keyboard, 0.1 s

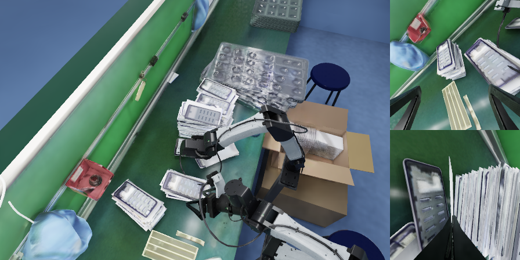R -4 990 600, -27 71 65, 8 -66 75, 0. L 11 850 290, -82 48 31, 56 57 60, 98. Camera 1075, 0 83 56, 100 0 0

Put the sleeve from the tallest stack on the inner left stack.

R> x1
